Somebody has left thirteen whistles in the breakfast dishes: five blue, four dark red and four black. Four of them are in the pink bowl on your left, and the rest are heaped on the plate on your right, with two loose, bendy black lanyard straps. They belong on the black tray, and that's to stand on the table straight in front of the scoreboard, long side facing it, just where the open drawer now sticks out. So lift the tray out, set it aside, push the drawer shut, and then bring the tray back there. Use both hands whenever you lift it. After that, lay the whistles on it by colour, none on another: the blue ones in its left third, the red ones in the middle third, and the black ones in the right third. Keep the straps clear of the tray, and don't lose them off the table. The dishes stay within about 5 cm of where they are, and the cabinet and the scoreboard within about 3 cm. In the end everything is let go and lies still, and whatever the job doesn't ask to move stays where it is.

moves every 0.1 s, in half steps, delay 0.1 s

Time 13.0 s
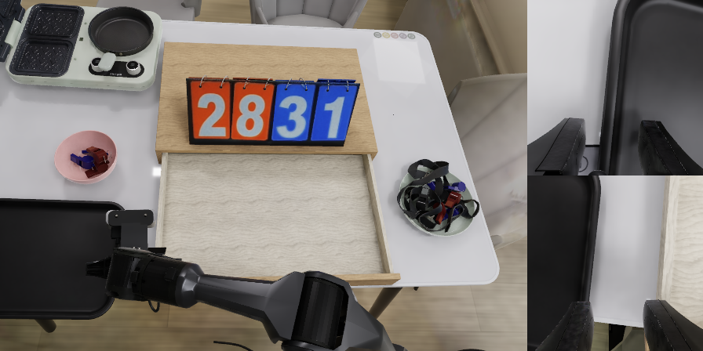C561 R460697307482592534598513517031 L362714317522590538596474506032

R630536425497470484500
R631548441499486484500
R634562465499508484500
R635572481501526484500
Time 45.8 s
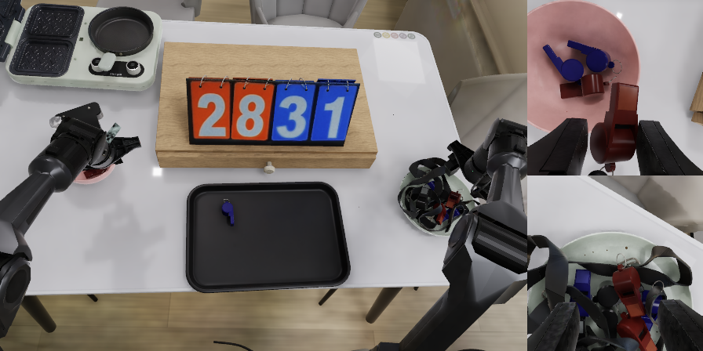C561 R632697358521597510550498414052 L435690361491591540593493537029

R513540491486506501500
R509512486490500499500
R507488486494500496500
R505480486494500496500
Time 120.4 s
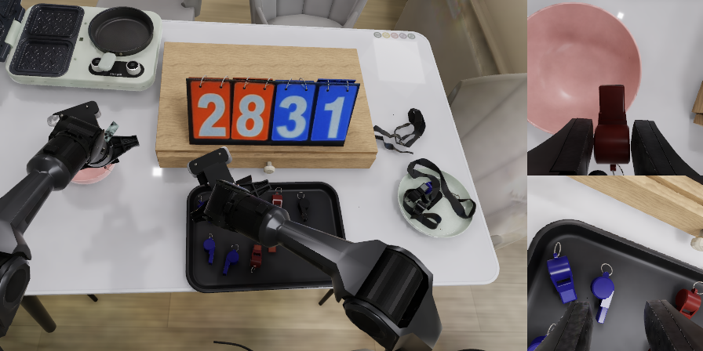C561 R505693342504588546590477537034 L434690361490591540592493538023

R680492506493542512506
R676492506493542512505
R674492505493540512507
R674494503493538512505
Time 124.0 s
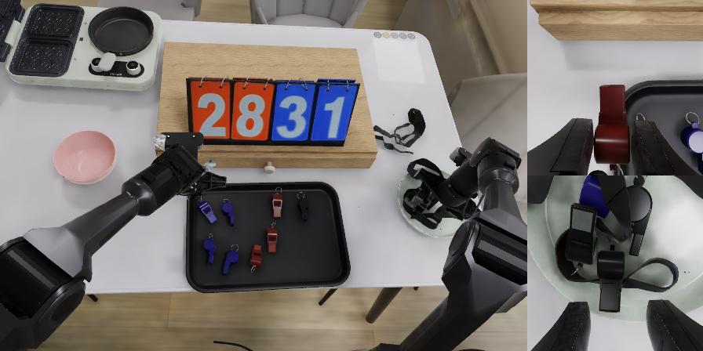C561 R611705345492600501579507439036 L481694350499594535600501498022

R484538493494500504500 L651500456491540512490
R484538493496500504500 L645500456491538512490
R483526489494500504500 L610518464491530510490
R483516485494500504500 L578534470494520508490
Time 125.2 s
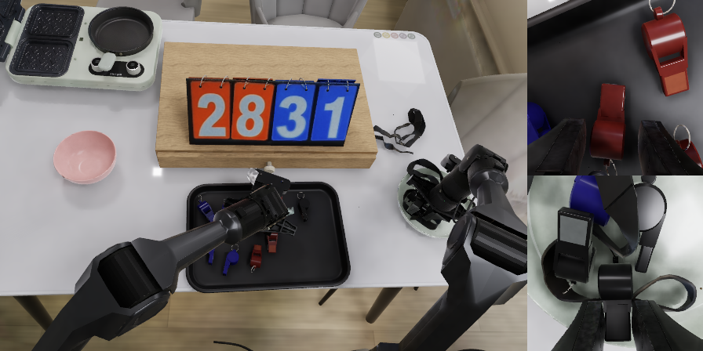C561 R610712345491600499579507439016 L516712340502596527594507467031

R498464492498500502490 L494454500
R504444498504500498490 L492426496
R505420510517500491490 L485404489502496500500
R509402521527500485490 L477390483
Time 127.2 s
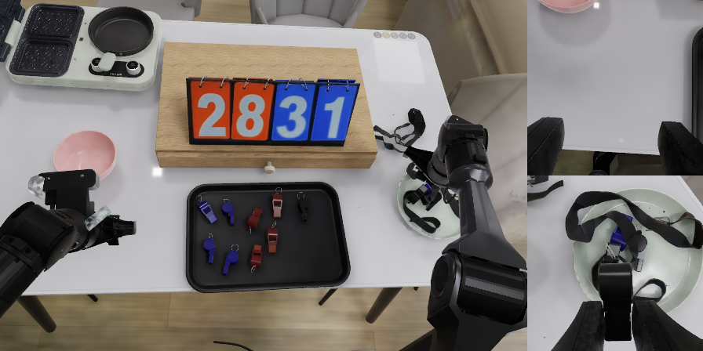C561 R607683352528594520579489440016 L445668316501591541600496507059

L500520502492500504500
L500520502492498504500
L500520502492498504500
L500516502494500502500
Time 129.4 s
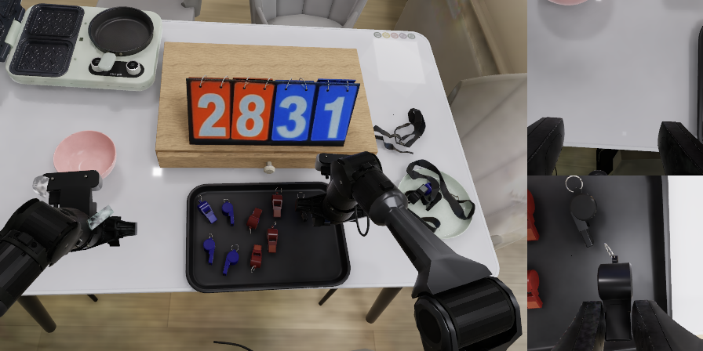C561 R549696330503600504600497497016 L445670316499593538600498506059

R480590467484496501490
R492576471488498501490
R494562472488500501490
R498540472488500501514
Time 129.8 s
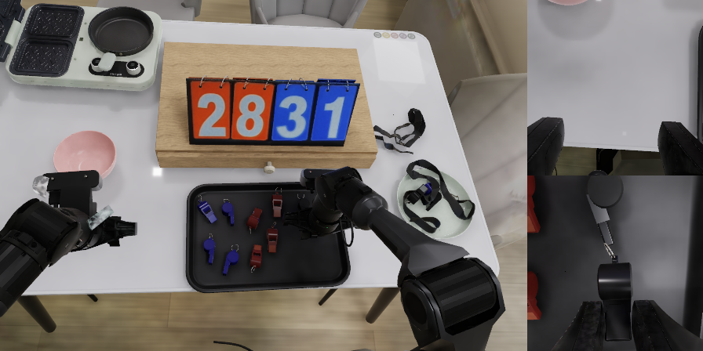C561 R546707329502600502600498501016 L445670316499593538600498506059

R498524470488500499509
R498516470488500499505
R500514470486500499500
R500486470486500499500
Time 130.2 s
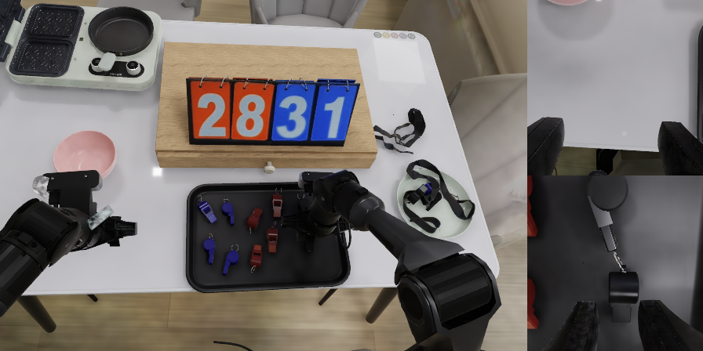C561 R546709329501600502600499501025 L445670316500593538600498506059

R500458470486502499500
R511430477490502499500
R521412487494504502500
R566428502502512500508
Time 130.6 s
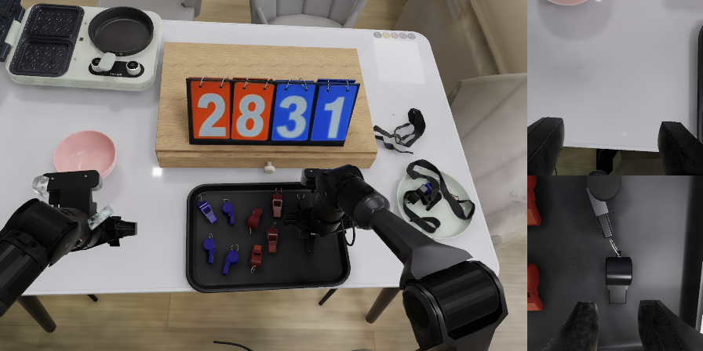C561 R547703328502600500600498500024 L445670316500593538600498506059

R608448512506522498508
R639464522510528497511
R653470526512528495508
R659472531514528495511
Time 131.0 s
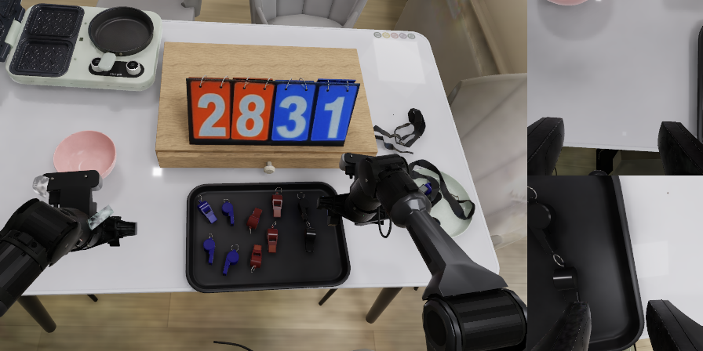C561 R564693332503600506599498486037 L445670316500593538600498506059

R658468537518526495508
R658466541520526495511
R656466543520528497508
R650470544520528499511
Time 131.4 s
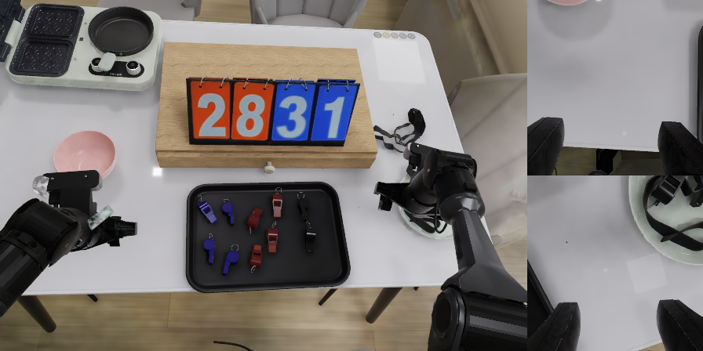C561 R592688338509598516595496469052 L445670316500593538600498506059

R644472544520526499508
R618476538518520499507
R594478533516516499500
R553484523512510501500
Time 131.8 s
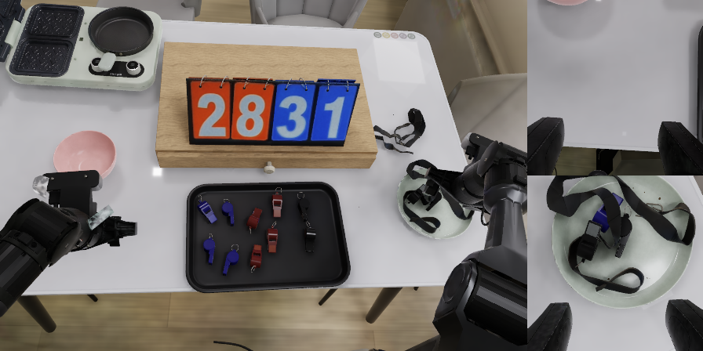C561 R616684343514596522589497454063 L445670316500593538600498506059

R523490517508504500500
R503492512506500502500
R499492510506500502500
R499490510506500502500
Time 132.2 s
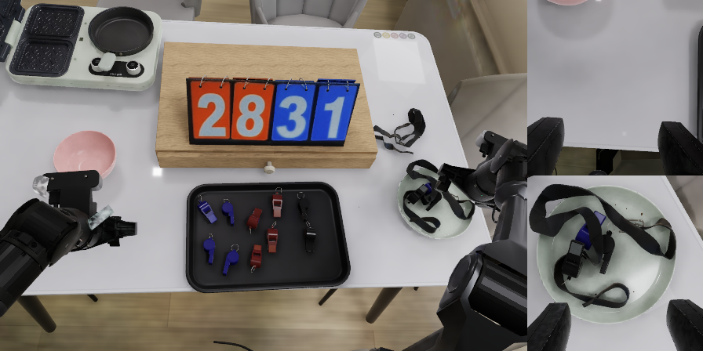C561 R620684345515596523588498452064 L445670316500593538600498506059

R500490508506500502500
R500492508
R500496504
R500496502
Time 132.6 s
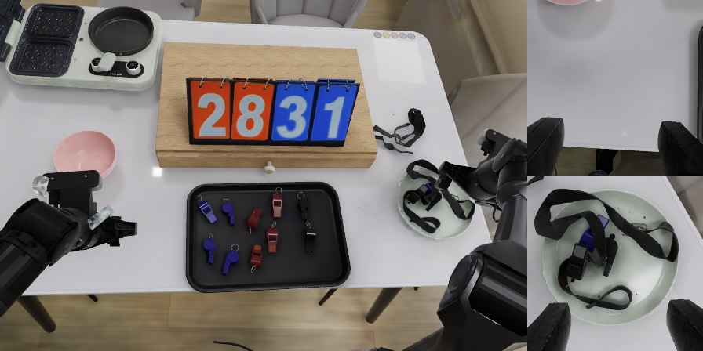C561 R620683346514596525588500452064 L445670316500593538600498506059

hold
hold
R487514515496514504464
R475530527491528512464
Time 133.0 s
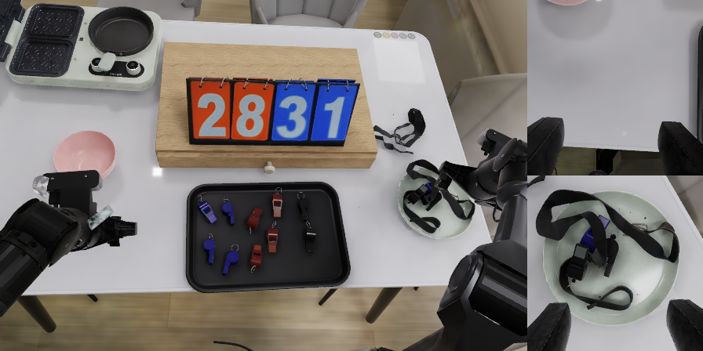C561 R620683346514596525587500451057 L445670316500593538600498506059

R458552542483546519479
R443568545475556527500
R452576533473548523500
R463576518473536517500
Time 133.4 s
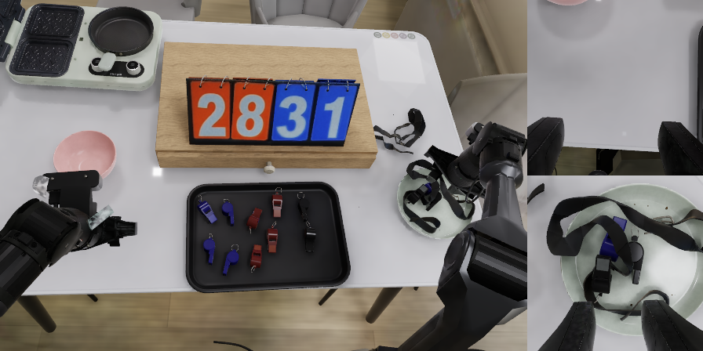C561 R614692354509598516573504432029 L445670316500593538600498506059

R480574501477518511500
R493572490480510507500
R495544486484504503500
R497518488490502499500
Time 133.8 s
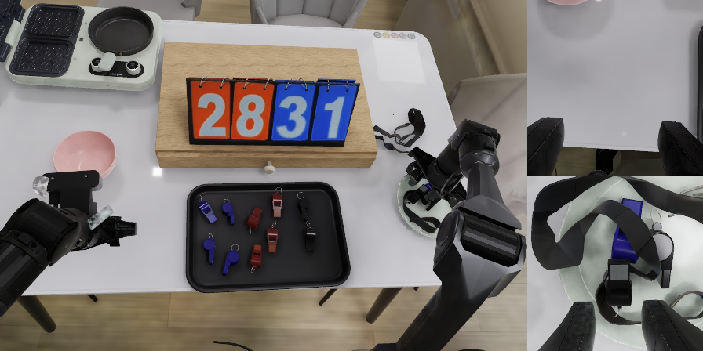C561 R611705356503600504565501424029 L445670316500593538600498506059

R497500490
R497494490
R497494490
R497494490
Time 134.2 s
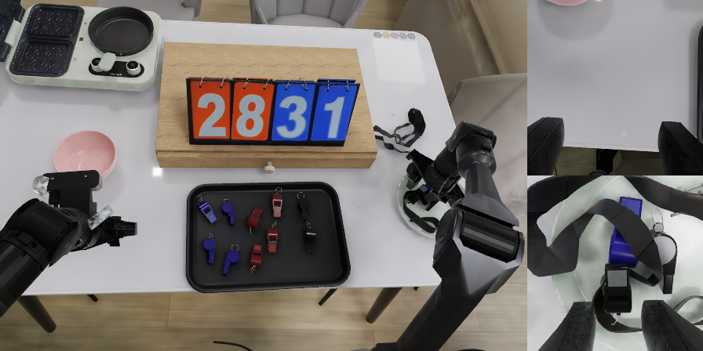C561 R611707356503600503564500423029 L445670316500593538600498506059

R497494490
R496494492
R496494494
R498496494
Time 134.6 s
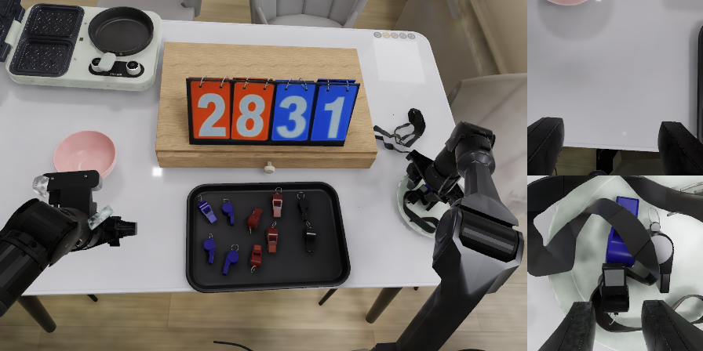C561 R611706355504600502564499423029 L445670316500593538600498506059

R498498496
hold
hold
hold
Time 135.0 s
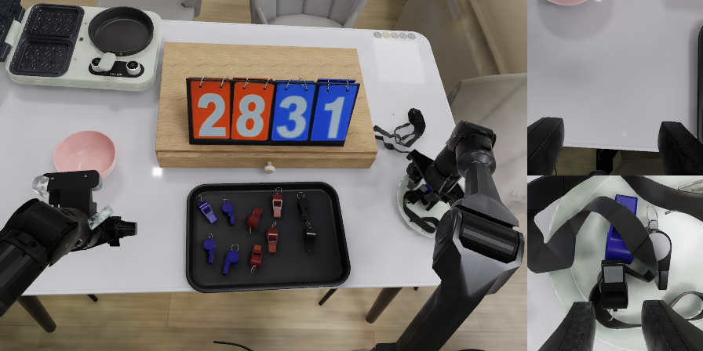C561 R611706355504600501564499423029 L445670316500593538600498506059

R496508498
R494516498
R496528500
R498536502
R502540504
R502544504
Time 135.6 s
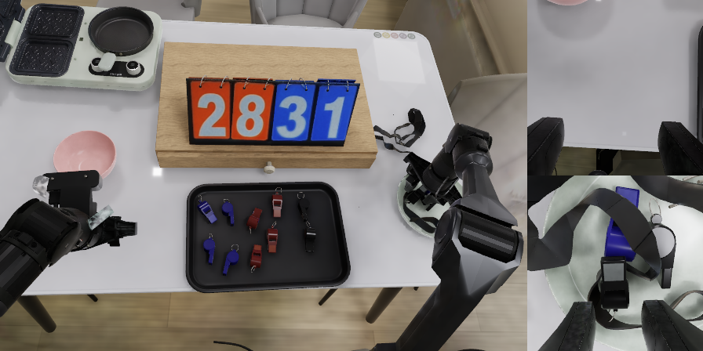C561 R610708355504600501564498423029 L445670316500593538600498506059

R502536502
R502524502
R502516500
R502514500
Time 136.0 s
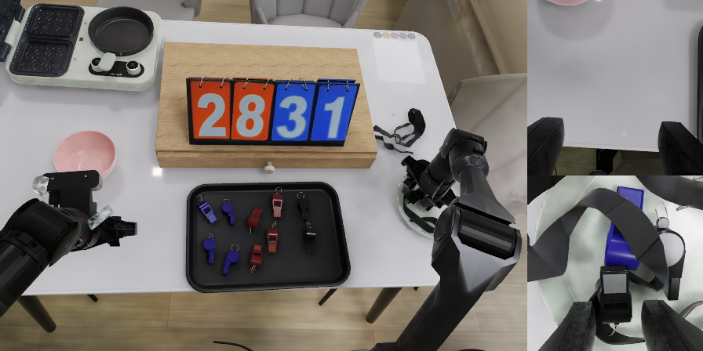C561 R610712355504600501564498423029 L445670316500593538600498506059

R500514500
R500514502
R500510500
R500508500500500500471
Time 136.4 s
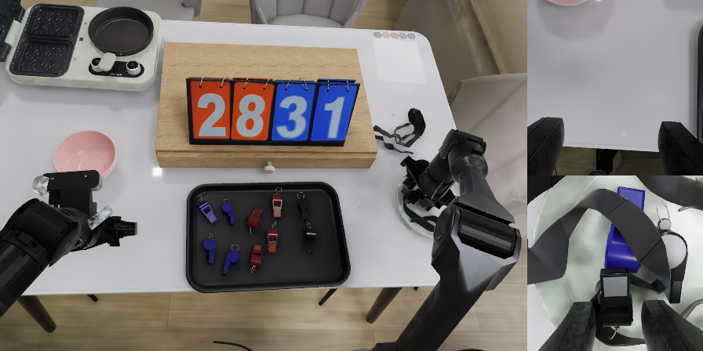C561 R610712355504600501564498423029 L445670316500593538600498506059

R500506500500500500471
R500506498500500502480
R500506498500500502480
R498504498500500502480
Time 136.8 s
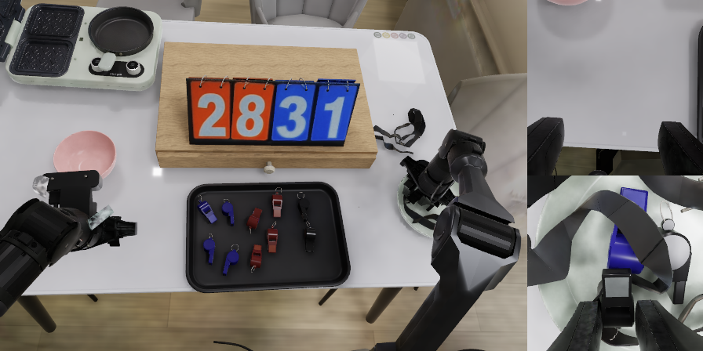C561 R610712355504600501564499423021 L445670316500593538600498506059

R498504500
R498504500
R498496498
R498486498
R500466498
R502446496
R500414498506500498490
R500386504514498493490
R492370504523496473490
R482368499526494455490
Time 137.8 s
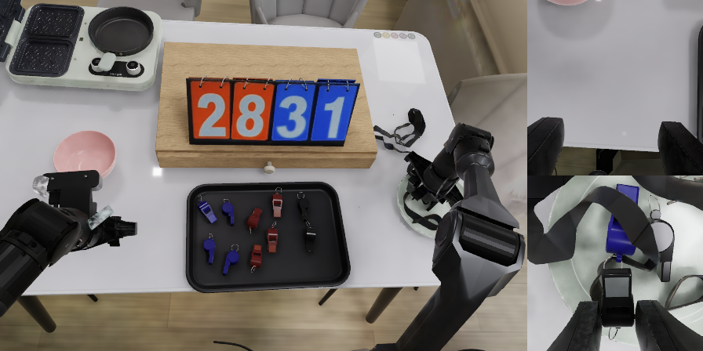C561 R610703354505600504564499423021 L445670316500593538600498506059

R474386493525496447490
R476402497525496447490
R492434502518498463490
R506458506511500479490
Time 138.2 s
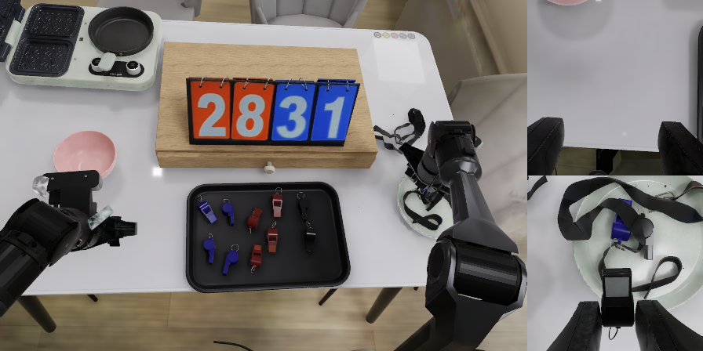C561 R604688353529595515566492425021 L445670316500593538600498506059

R514472509507500488490
R514478509506500492490
R512478509504498492490
R512478509504498492490
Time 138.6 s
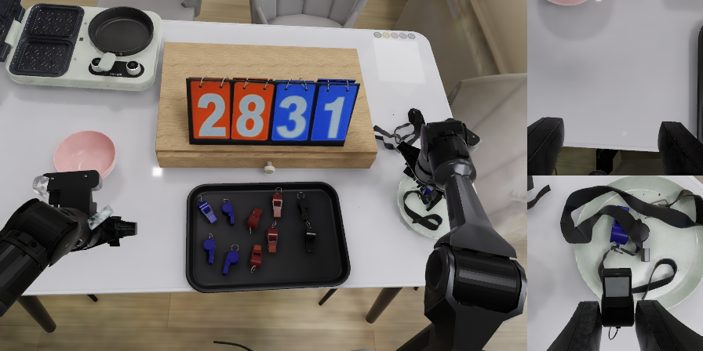C561 R604686352532593516565490425021 L445670316500593538600498506059

R510480507504500492490
R508482506506500496490
R506486506
R502492506
